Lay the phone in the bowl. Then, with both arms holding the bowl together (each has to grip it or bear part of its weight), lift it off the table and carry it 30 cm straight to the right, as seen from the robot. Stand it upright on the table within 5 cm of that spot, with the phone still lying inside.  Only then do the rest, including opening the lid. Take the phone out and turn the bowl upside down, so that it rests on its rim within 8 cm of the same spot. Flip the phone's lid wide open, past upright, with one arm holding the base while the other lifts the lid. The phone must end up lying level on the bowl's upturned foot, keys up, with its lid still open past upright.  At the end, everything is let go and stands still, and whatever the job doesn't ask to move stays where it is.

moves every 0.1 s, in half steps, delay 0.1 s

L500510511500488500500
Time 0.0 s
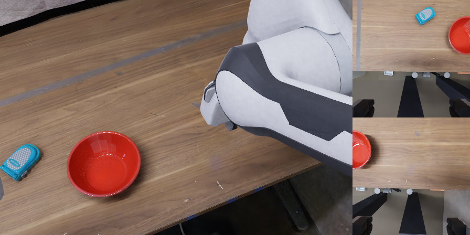C557 R534653346500600496591502540079e581564244 L419651296503600499591498541079e466564192

L496520523500474500500
L495536540500460500500
L493552554498450499500
L493566563495444496500
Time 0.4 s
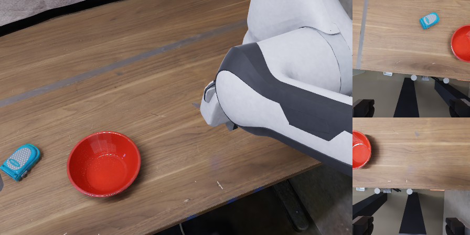C557 R534653346500600496591502540077e581564244 L418652299501600501586499552079e465563194

L493572569495442496500
L490572575494442495500
L489570576496440494500
L491568577496440494500
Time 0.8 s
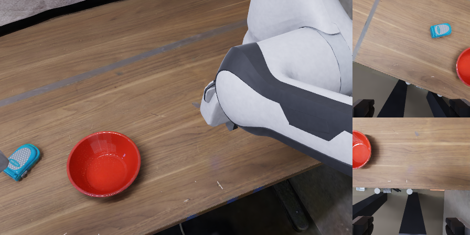C557 R534653346500600496591502540077e581564244 L417660306500600501568499573079e462560206

L491568577496440494500
L491568577496440494500
L491568577498440495500
L489568576498440495500
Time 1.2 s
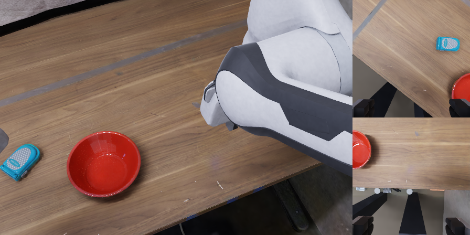C557 R534653346500600496591502540077e581564244 L416668316500600501544499590079e457558220

L490568575498440495500
L488570574498442495500
L488570574497442497500
L487570573497442497500
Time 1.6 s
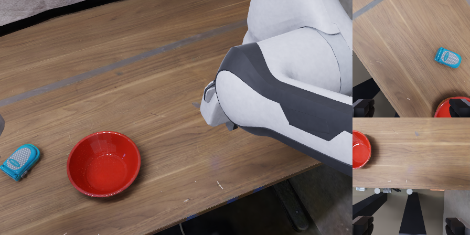C557 R534653346500600496591502540077e581564244 L416676325501600502515498599079e451558233

L486570575496444498500
L484572574496444500500
L484572574496444500500
L486574575496444500500
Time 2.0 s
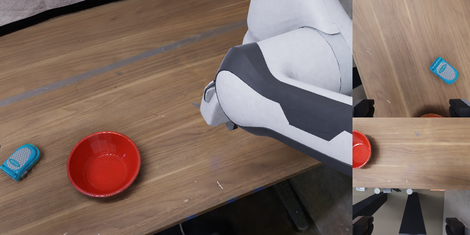C557 R534653346500600496591502540077e581564244 L414683334501600502486499599079e444561245

L490574575497444501500
L490574575497444501500
L490574575497444501500
L487574573497444501500
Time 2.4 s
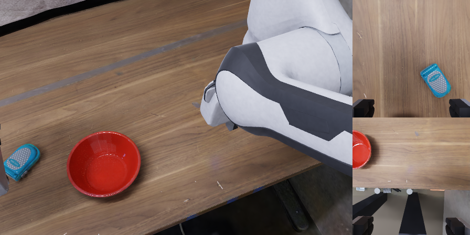C557 R534653346500600496591502540077e581564244 L413691343502600502458499591079e438566255

L486570570497448503500
L486558555497462503500
L488552550497466503500
L488546545497470503500
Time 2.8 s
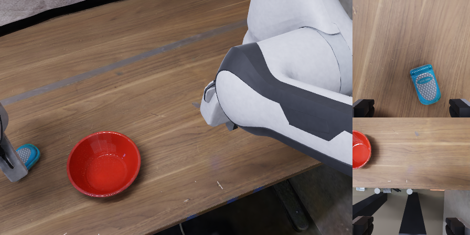C557 R534653346500600496591502540077e581564244 L413699351502600501437500578079e435572265

L488542541498470504500
L491540535498474504500
L494534528498480504500
L495532526498484504500
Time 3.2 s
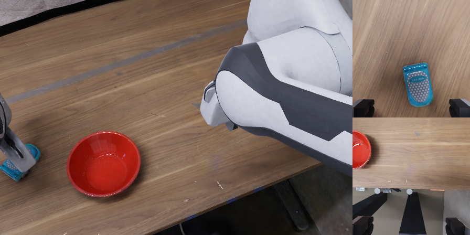C557 R534653346500600496591502540077e581564244 L412702356502600501427501568079e434576270

L494530524498484504500
L494530524498482504500
L494530524498480504500
L494530524499480502500
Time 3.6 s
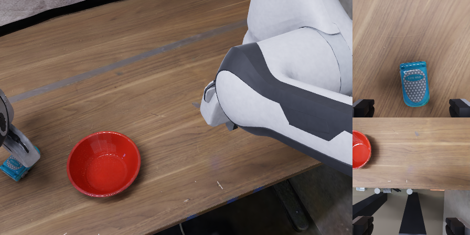C557 R534653346500600496591502540077e581564244 L411704358501600501422500563079e434578272

L495528520499486502500
L497524516497492501500
L497520512
L499518508
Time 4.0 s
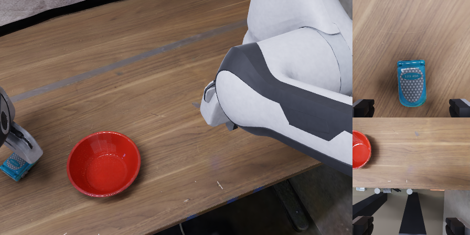C557 R534653346500600496591502540077e581564244 L411706360501600501419500558079e434579274

L499516506
L499516506
L499516506
L500512504
